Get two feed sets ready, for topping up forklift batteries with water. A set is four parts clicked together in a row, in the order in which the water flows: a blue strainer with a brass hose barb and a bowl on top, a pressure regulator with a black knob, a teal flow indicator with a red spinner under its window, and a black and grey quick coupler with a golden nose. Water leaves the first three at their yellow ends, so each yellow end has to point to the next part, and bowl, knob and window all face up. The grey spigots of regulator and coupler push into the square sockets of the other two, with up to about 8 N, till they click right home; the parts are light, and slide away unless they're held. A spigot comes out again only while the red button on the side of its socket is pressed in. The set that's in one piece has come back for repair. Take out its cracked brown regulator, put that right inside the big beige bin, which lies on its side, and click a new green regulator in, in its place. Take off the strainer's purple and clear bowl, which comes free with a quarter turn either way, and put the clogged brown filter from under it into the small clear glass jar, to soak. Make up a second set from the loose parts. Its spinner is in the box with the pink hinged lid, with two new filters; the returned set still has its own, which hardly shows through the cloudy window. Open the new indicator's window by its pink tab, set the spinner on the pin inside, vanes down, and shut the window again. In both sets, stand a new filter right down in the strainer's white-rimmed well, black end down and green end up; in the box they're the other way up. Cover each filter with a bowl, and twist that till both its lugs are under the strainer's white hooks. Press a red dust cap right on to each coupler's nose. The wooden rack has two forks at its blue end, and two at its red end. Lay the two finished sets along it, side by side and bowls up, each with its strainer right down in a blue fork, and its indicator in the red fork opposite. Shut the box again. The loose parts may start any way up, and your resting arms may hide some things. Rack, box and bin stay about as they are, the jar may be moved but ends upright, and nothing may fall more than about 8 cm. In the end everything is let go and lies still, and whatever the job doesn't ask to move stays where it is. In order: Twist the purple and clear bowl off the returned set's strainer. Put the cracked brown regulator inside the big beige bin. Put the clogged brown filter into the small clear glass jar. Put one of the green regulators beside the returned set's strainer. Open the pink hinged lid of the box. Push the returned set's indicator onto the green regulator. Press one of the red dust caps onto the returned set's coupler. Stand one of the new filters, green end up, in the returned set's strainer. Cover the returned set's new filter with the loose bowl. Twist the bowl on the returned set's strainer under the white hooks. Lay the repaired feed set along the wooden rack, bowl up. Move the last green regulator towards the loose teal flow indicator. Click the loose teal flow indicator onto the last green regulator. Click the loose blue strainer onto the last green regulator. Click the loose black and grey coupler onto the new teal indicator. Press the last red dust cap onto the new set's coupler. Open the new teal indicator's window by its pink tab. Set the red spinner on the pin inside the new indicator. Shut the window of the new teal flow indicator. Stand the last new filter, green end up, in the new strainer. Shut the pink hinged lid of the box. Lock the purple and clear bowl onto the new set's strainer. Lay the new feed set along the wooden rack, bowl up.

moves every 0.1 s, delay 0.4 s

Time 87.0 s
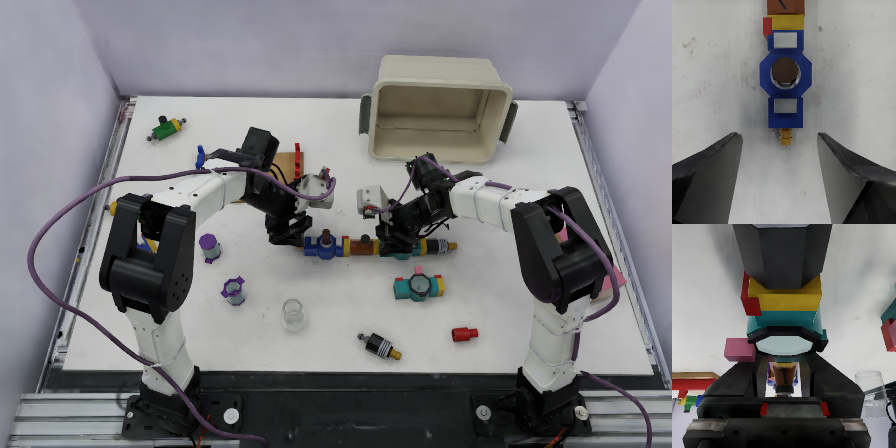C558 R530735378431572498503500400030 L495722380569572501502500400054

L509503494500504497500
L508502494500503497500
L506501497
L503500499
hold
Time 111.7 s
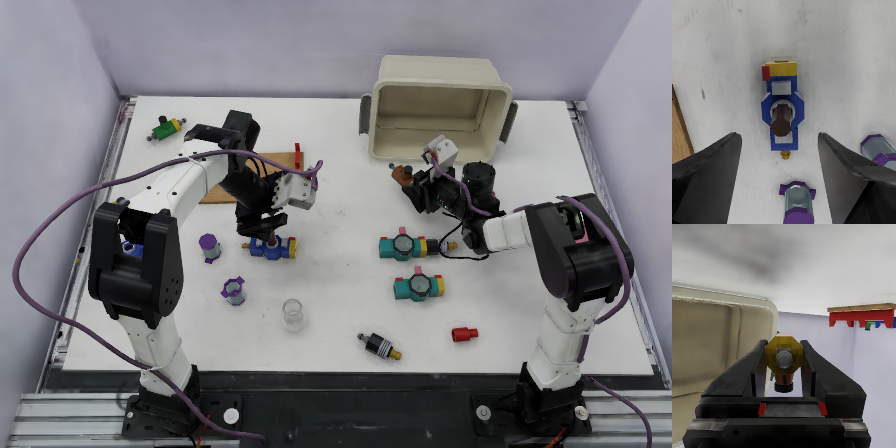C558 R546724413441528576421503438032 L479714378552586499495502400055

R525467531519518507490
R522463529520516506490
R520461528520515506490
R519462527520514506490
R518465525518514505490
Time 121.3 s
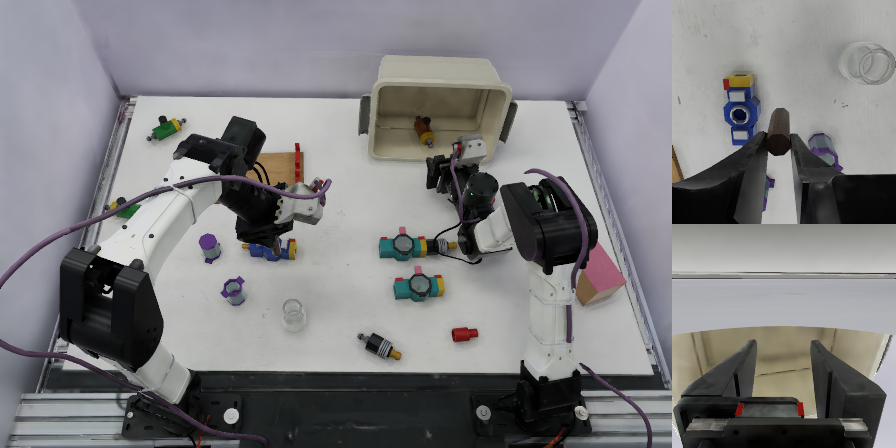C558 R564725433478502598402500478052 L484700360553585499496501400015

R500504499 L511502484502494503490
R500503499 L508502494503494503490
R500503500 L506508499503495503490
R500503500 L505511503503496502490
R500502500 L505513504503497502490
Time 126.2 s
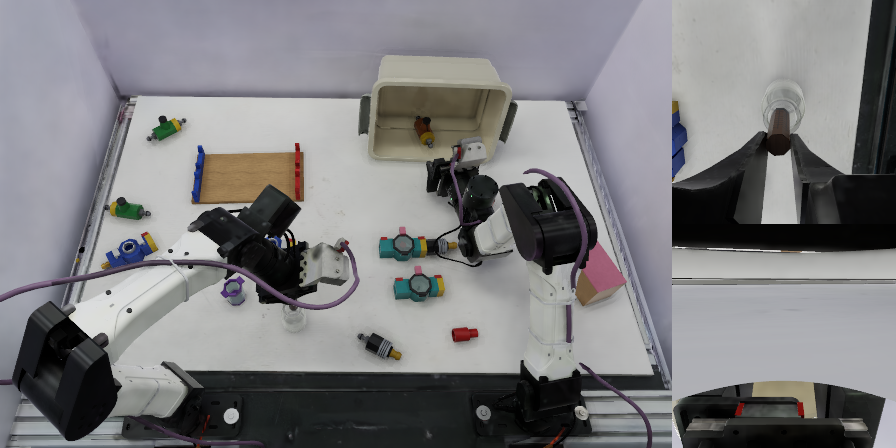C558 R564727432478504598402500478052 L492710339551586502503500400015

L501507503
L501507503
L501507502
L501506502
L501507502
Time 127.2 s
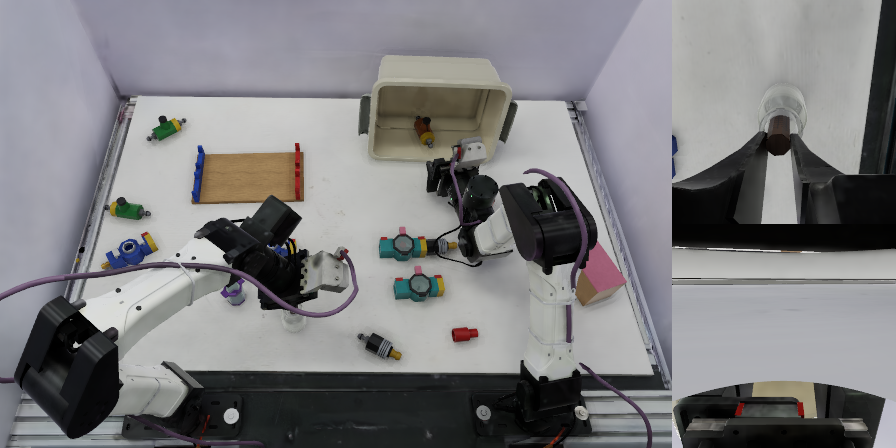C558 R564727432478504598402500478052 L492716339551586502503501400015

L500499502
hold
hold
R500500500500499500490 L500499501500500499514
R500500500500499500490 L500499501500500499510
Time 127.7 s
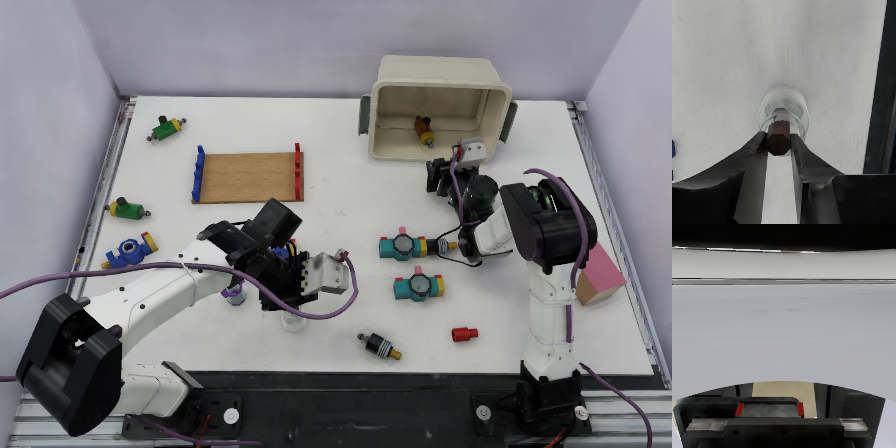C558 R564727432478504598402500478052 L493717339551586502503501400015

R500500500500499500493 L501499500500500499509
hold
hold
hold
R506487496495506503500 L496486505500498499500
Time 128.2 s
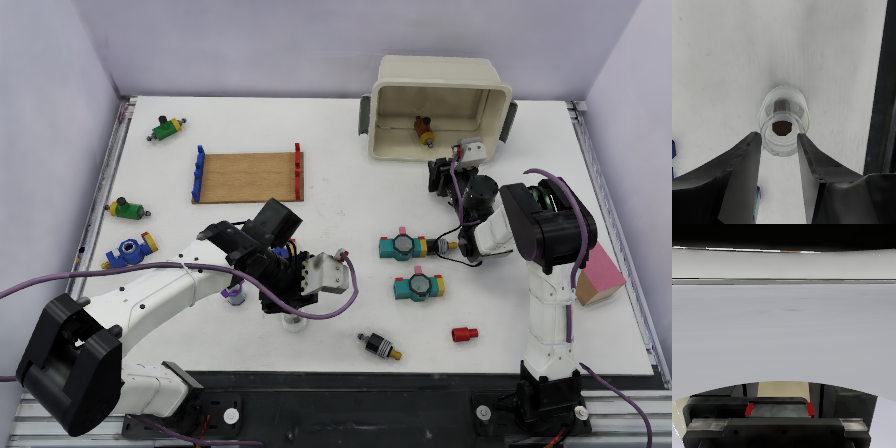C558 R564727432478504597402500478043 L493717340551586502503501400025

R510475491491512506500 L492472511501496499500
R513467486489515507500 L484472523502491498500
R516459483490518509500 L479475534504488498500
R514467480490517508500 L474487536503486498500
R510491482488513507500 L480492525502491499500
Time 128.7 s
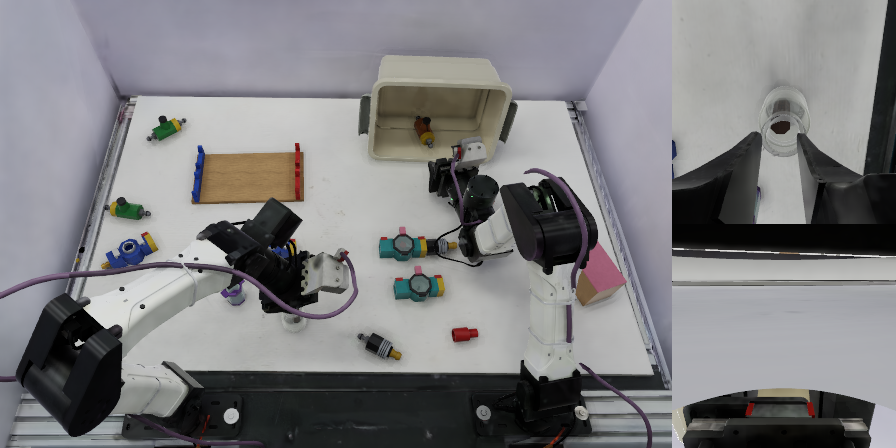C558 R565727432480508598402499480043 L492717340551586502505500400025

R512502478486513506500 L482493527502491499500
R515503475486514506500 L483493532504491498500
R517495472487516506500 L478492541505487497500
R512489477492513505500 L484491535505490497500
R514487476493514505500 L485490536506491497500
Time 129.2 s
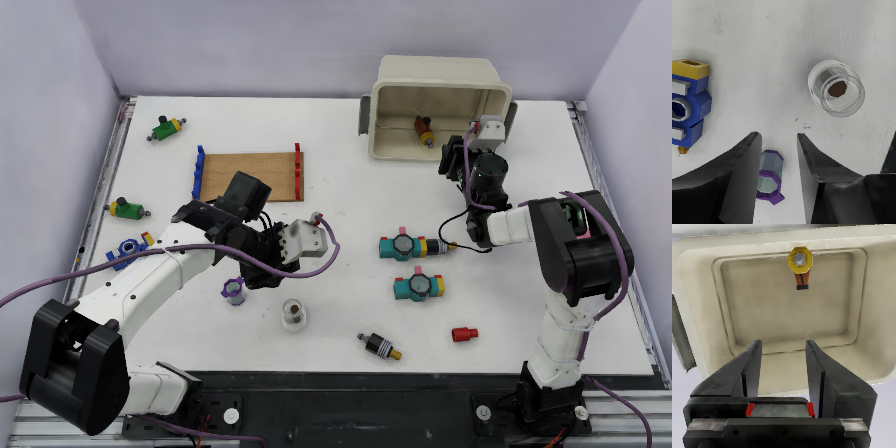C558 R570711430494511599401491495043 L484712351551585513521503402025

R516493473491515505500 L485489539507490497500
R519495469489517505500 L479490546507487496500
R515495473491514504500 L483491538506490497500
R517495472492515504500 L484490538507489497500
R519498470492516504500 L483489539507488497500
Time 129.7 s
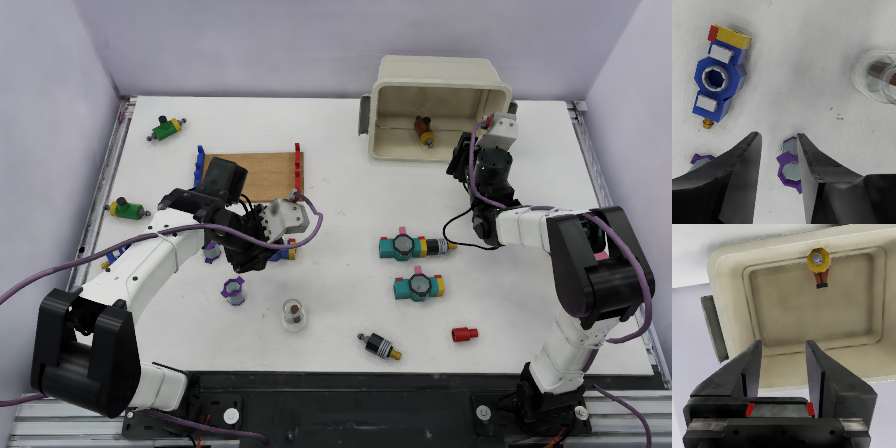C558 R575708424508522597402486511043 L475713362549584523536504407025

R521497467491518504500 L478489546507485496500
R517495472493515503500 L482489539506488496500
R518496471494516502500 L482490540506488496500
R520497469494517502500 L482489540507487496500
R523495466494519501500 L477489547507484496500
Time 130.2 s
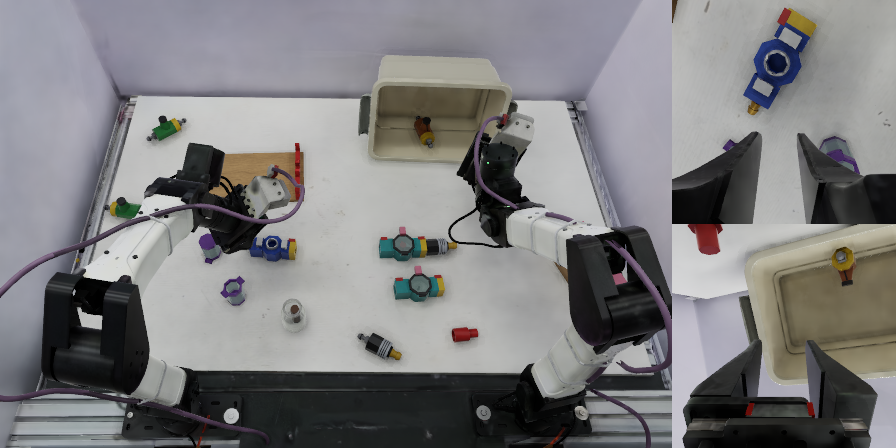C558 R581705417520530593405484526043 L467713373547582533549507413025

R519493471496515501500 L481489539507487497500
R520494470496516500500 L480489540507487497500
R522496468495517500500 L478489542507486497500
R526497464495520500500 L473489549508483497500
R521496470496516499500 L478490540507486498500
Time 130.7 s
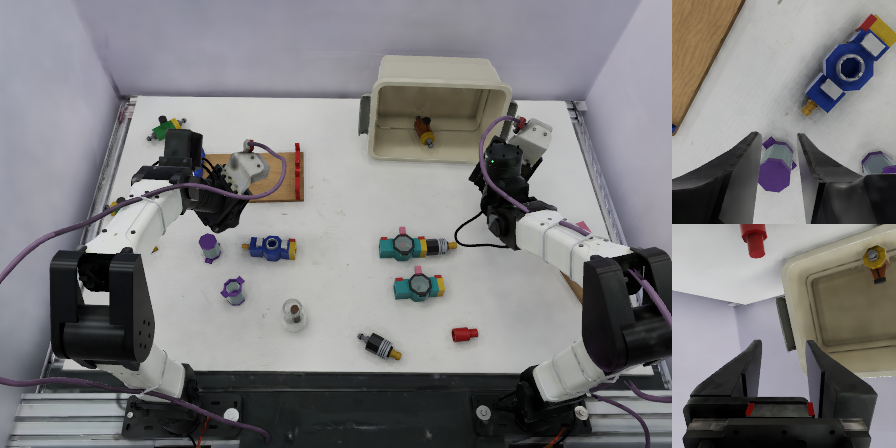C558 R588703409534537587411484542043 L459713386543579543562508422025

R523495469497517499500 L477490540507486498500
R525496467497518498500 L475489542508485498500
R529496462497521497500 L468488550508482498500
R525495468498518497500 L473490540507484499500
R526497466498518496500 L473490540507484499500
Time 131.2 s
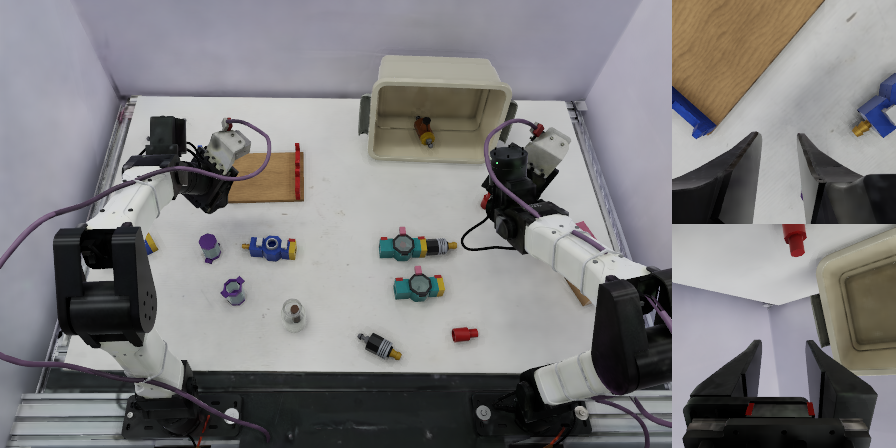C558 R594702401547541579418486556043 L452714398540576552573508433025

R528500464498519495500 L472489542508483499500
R532502459498521493500 L466489550509481499500
R528502464498518494500 L470489541508484500500
R530506462497518493500 L470490540508483500500
R531508460497519492500 L470489541508483499500
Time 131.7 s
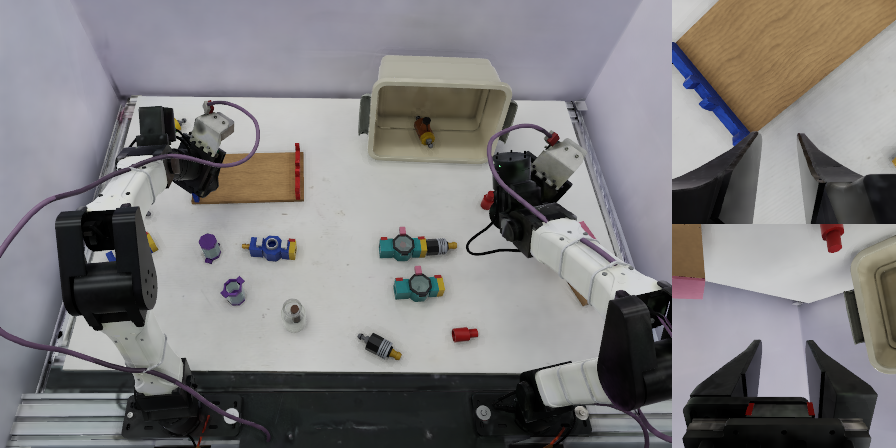C558 R601701394558542570427489568043 L445714409534572560583507444025

R534510455497520490500 L465487549510481499500
R528507461498517491500 L469488540508484500500
R528508462499517490500 L468489539508483500500
R529510462500518489500 L468488541509482499500
R532516458499520487500 L464488549510480499500
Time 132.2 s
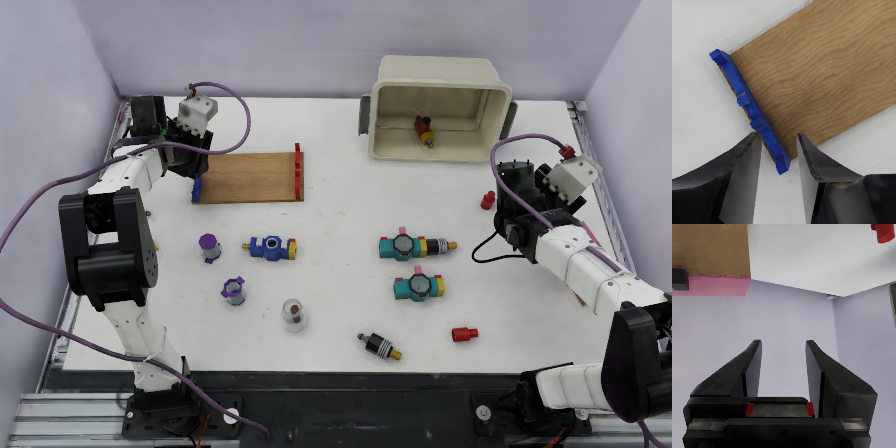C558 R609703384572540557440492580043 L435714423525567569592507460025

R526510465500516489500 L468489539509483499500
R520510473501513490500 L467490538509483499500
R516514479502511491500 L466489539509482499500
R516520480502510491500 L463486548511480499500
R513517483501509492500 L468487539510483500500
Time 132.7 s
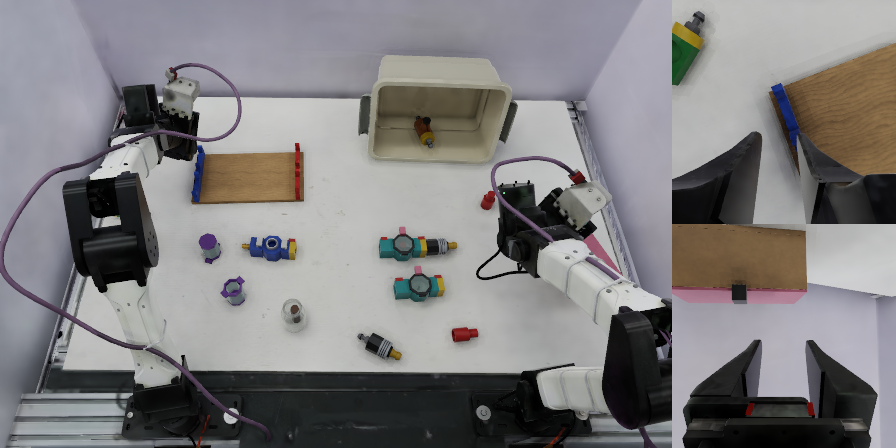C558 R617708375582535546452498588043 L427715435516564575596506474025

R511507487502507493500 L467490536509483499500
R508497491503506494500 L467489535509483499500
R508495491502506495500 L466486539510483499500
R508497488500505495500 L468488534509484500500
R507498488500505495500 L474489525508486500500
